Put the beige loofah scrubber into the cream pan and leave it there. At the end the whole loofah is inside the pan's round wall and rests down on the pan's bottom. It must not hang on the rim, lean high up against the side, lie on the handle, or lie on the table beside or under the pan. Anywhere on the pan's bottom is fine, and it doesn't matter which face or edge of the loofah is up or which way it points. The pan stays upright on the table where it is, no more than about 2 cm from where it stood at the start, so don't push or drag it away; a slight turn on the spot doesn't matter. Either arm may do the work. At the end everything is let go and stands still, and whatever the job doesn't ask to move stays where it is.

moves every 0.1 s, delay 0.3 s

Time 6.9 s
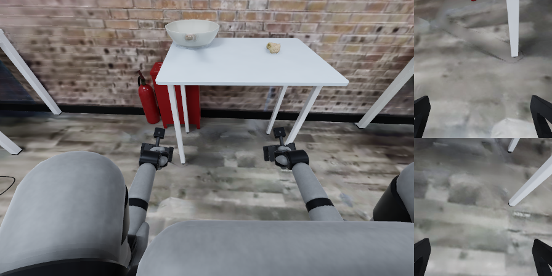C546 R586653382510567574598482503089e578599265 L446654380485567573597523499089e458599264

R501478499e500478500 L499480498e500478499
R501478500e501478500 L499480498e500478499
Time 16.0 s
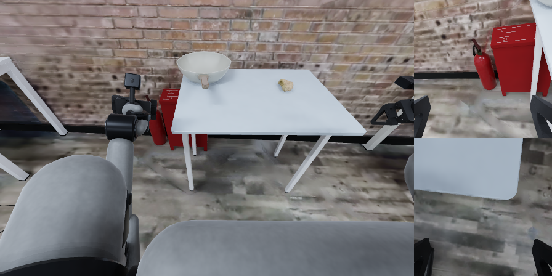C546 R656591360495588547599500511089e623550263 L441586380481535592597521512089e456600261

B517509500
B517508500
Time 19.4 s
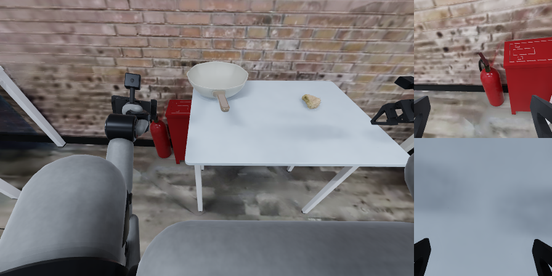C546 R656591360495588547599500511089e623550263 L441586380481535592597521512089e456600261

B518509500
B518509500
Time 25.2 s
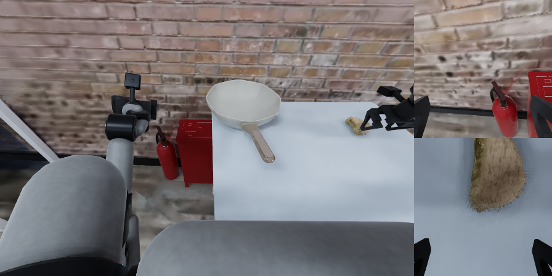C546 R655601362500596529600500500089e617545276 L441586380481535592597521512089e456600261

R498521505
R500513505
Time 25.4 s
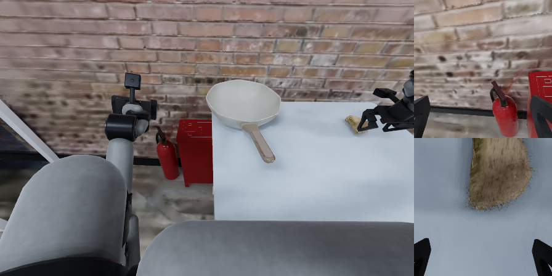C546 R654606365500596527600500499089e613546282 L441586380481535592597521512089e456600261

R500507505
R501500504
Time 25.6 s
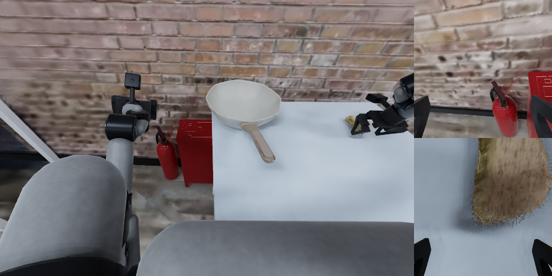C546 R654612365500597526600501499089e612547284 L441586380481535592597521512089e456600261

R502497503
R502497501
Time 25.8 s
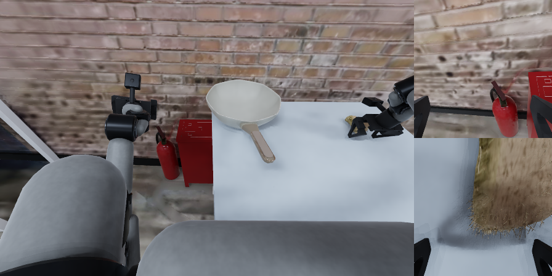C546 R653614365499597526600501499089e611548285 L441586380481535592597521512089e456600261

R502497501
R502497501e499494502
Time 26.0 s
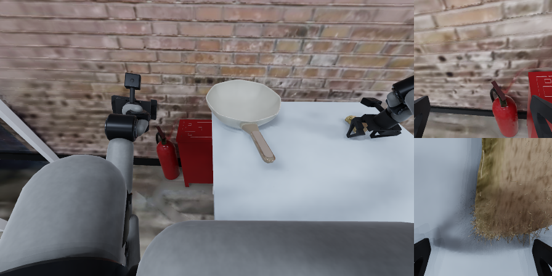C546 R653614366499597526600501499089e610548285 L441586380481535592597521512089e456600261

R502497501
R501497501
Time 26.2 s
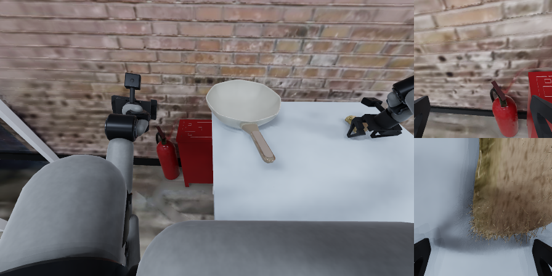C546 R653614366500597526600501499089e610548285 L441586380481535592597521512089e456600261

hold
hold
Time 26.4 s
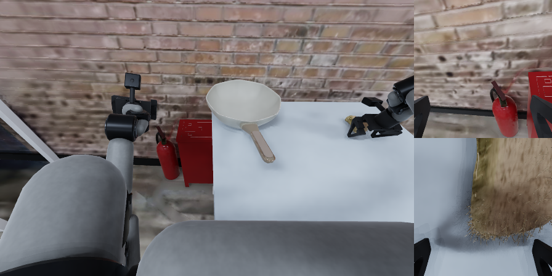C546 R654614367500596527600500499089e610547286 L441586380481535592597521512089e456600261

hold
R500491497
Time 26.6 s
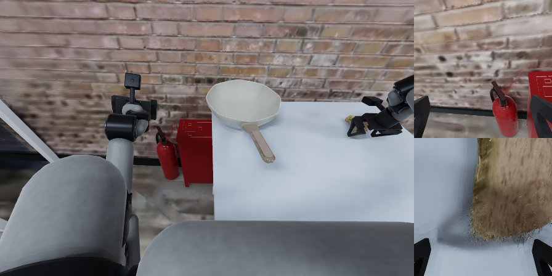C546 R654613367500596527600500499089e610547286 L441586380481535592597521512089e456600261

R500483495
R503467493
R505459490
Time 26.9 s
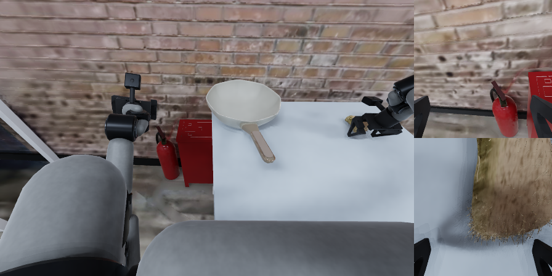C546 R653613367499596527600501499089e611547285 L441586380481535592597521512089e456600261

R506462499504498500500
R508467508509495501500
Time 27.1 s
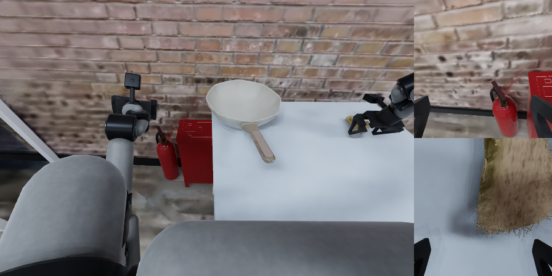C546 R654608366500596527600500499089e613545283 L441586380481535592597521512089e456600261

R508477514512493501500
R509485515512492501500
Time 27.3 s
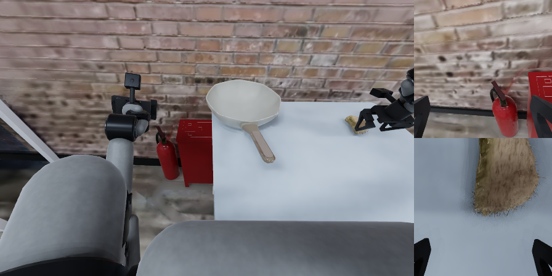C546 R654602365500596527600500500089e614543281 L441586380481535592597521512089e456600261

R507491514510493501500
R505493511508495502500
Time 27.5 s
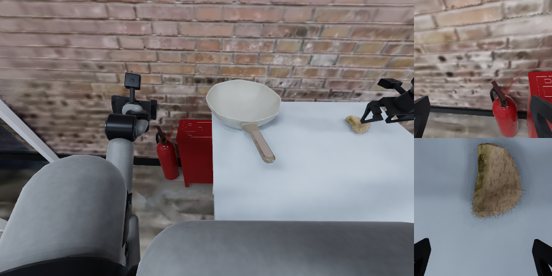C546 R656594368498593537600500505089e616541279 L441586380481535592597521512089e456600261

R503496505504498501500
hold
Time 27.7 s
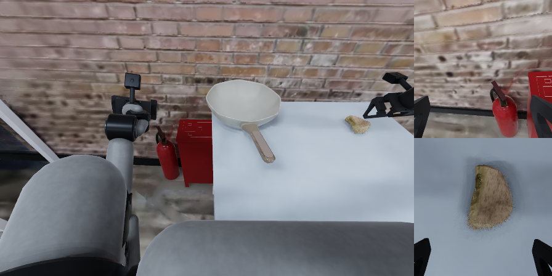C546 R657592372496590544599499511089e617541278 L441586380481535592597521512089e456600261

hold
hold
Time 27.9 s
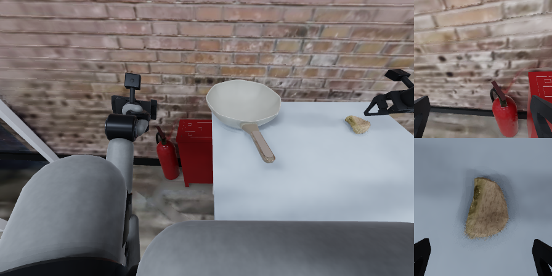C546 R658591373495588547599499513089e617541277 L441586380481535592597521512089e456600261

hold
hold
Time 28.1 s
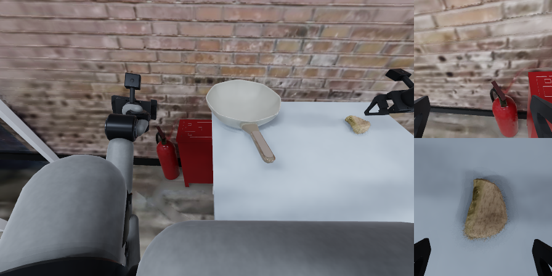C546 R658591373495588547599499513089e617541277 L441586380481535592597521512089e456600261

hold
hold
hold
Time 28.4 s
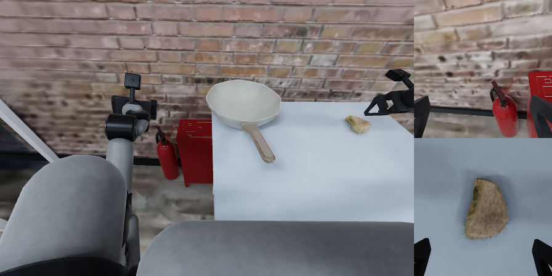C546 R658591373495588547599499513089e617542277 L441586380481535592597521512089e456600261

R500502498502503501500
R501505497504506501500
R503514493506510499500
R502521490507512499500
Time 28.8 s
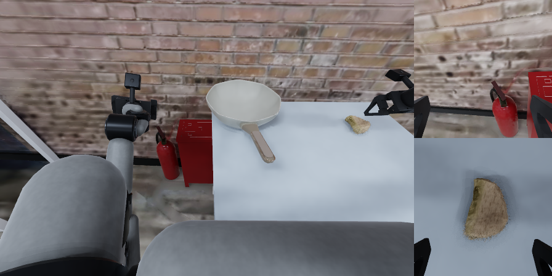C546 R657590374493587549599501512089e618543276 L441586380481535592597521512089e456600261

R501526490506512500500
R500527492506512500500
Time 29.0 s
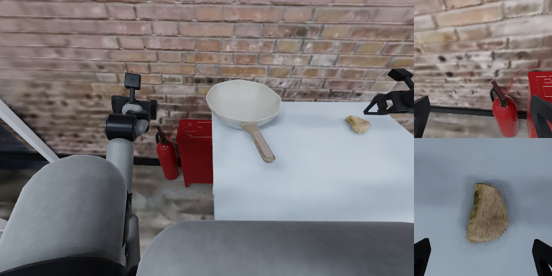C546 R658591374497584555600500505089e619548273 L441586380481535592597521512089e456600261

R496528502504507501500
R497530509
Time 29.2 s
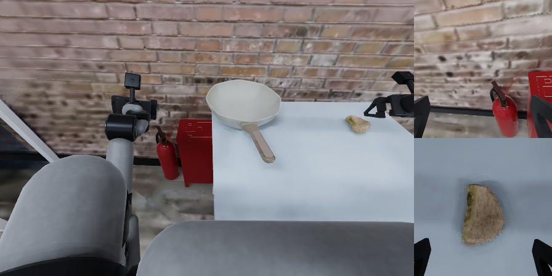C546 R660593372502581558600499498089e619553271 L441586380481535592597521512089e456600261

R500527516
R500520520
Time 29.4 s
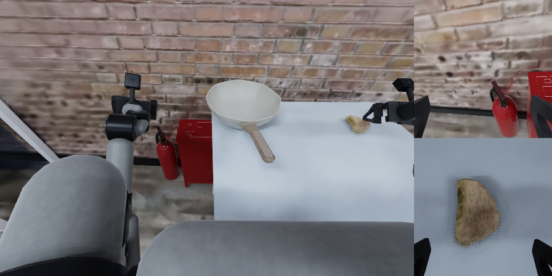C546 R660598371506579561600499491089e617560269 L441586380481535592597521512089e456600261

R499512519
R498510515
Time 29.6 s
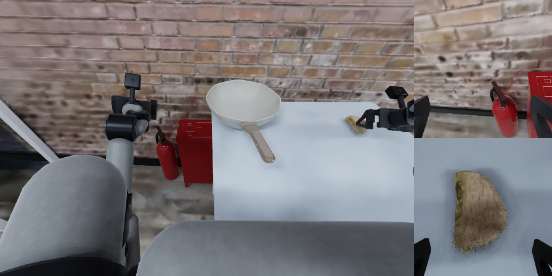C546 R660607373506579561599501489089e615562272 L441586380481535592597521512089e456600261

R498507511
R498505509
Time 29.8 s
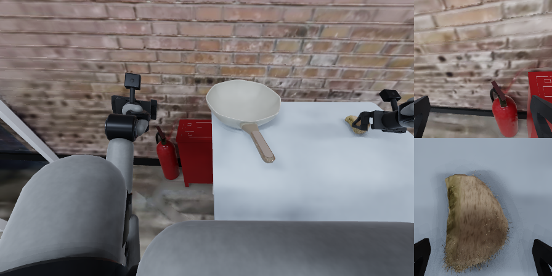C546 R660610376507579561599500489089e613561275 L441586380481535592597521512089e456600261

R497502506
R497499504
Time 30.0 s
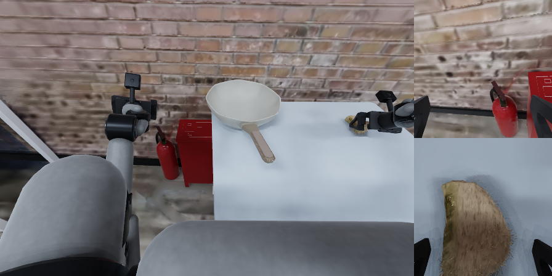C546 R661612378507579561599500489089e612560278 L441586380481535592597521512089e456600261

R498499502
R498499502
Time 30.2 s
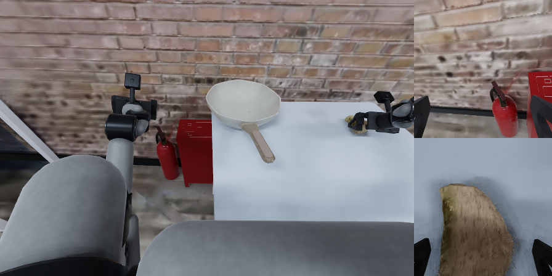C546 R661612379507579561599501489089e611560279 L441586380481535592597521512089e456600261

R498499502
R498499502
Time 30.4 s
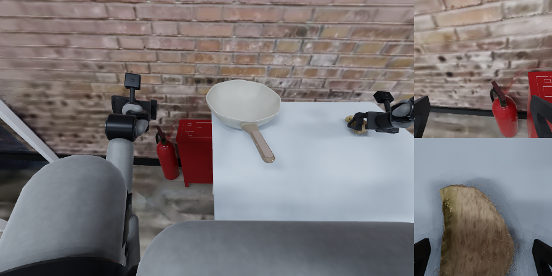C546 R661612379506579561599501489089e611560279 L441586380481535592597521512089e456600261

R498499502
R498499502
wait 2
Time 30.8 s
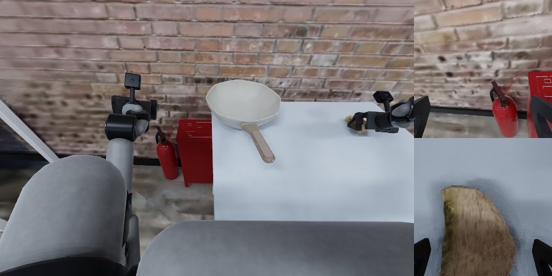C546 R660612379506579562599500489089e611560279 L441586380481535592597521512089e456600261

hold
hold
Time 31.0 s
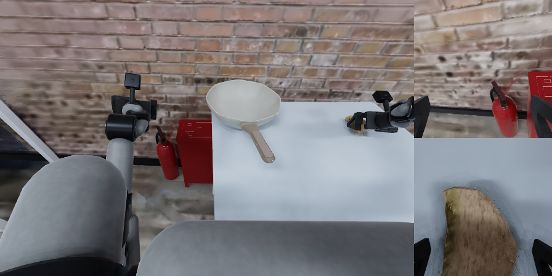C546 R660612380506578562599500489089e611560279 L441586380481535592597521512089e456600261

R501500499500500500460
R501500499500500500460
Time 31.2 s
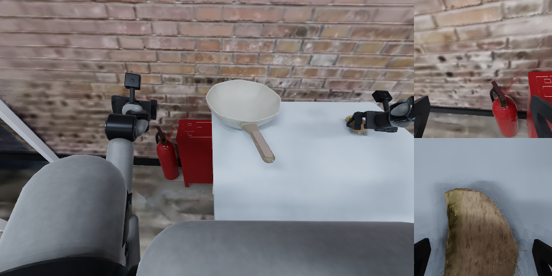C546 R660612380506578562599500489089e611560279 L441586380481535592597521512089e456600261

R501500499500500500460
R501499499500500500460
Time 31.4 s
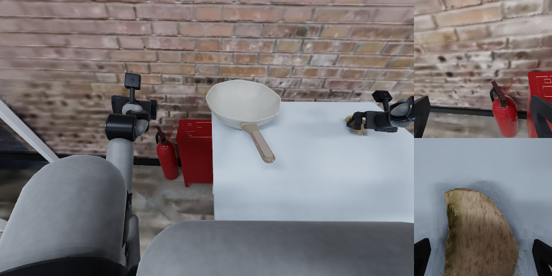C546 R660612380506578562599500490076e611560279 L441586380481535592597521512089e456600261

R501499499500500500461
R500499500500500500461
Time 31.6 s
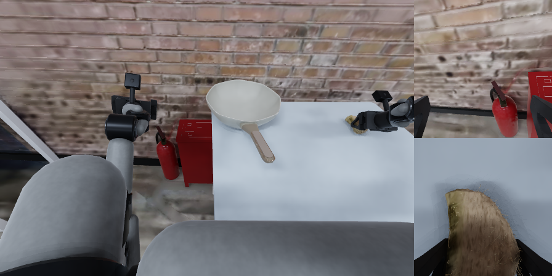C546 R660612380506578562599500490050e611560279 L441586380481535592597521512089e456600261

R499499500500500500461
R500487500
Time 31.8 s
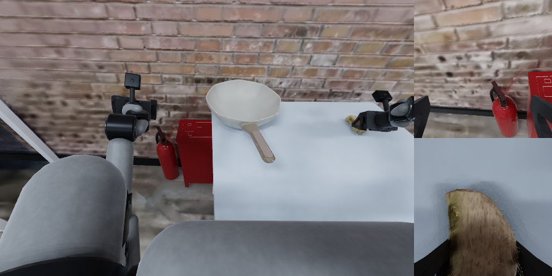C546 R660612380506578562599500490050e611560279 L441586380481535592597521512089e456600261

R500476499
R501457500
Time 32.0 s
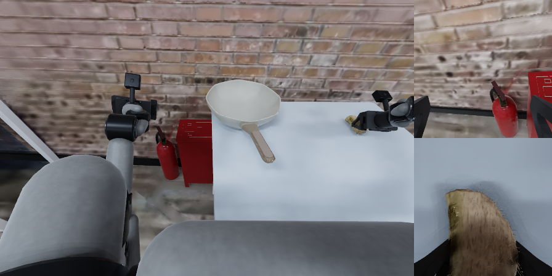C546 R660612380506578562599500490050e611560279 L441586380481535592597521512089e456600261

R503443501
R504443502
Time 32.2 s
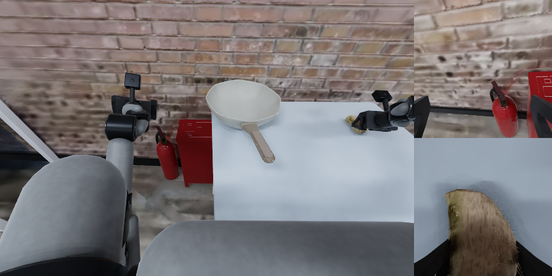C546 R659610380506579561600500490050e612559279 L441586380481535592597521512089e456600261

R503451502
R501474500
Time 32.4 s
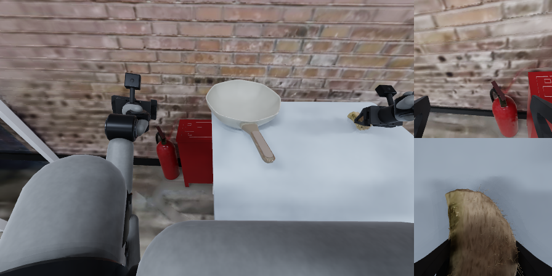C546 R659604379506580560600500490050e613557278 L441586380481535592597521512089e456600261

R500491499
hold
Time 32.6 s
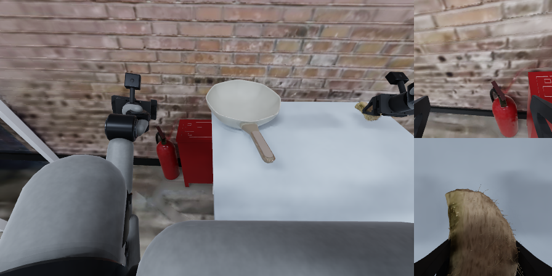C546 R660593380507579561600499490050e614553278 L441586380481535592597521512089e456600261

hold
R500498499
